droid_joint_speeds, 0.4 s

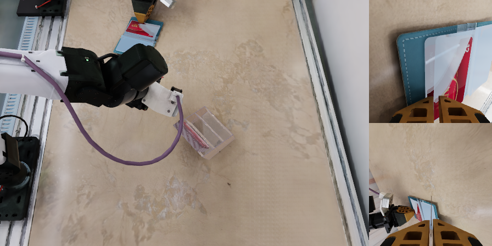R joints 17 86 55 -25 -29 59, 327 -120 137, 34 60 -72, -41 -60 -69, 0. L joints -3 113 62 -51 41 17, 276 180 19, -20 -65 -74, -22 -70 68, 0. Camera 382 -537 753, 2 44 -90, 100 -3 1

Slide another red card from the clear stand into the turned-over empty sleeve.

[0.30, -0.07, -0.32, 0.50, -0.01, 0.17, 1.00, 0.00, 0.00, 0.00, 0.00, 0.00, 0.00, 1.00]
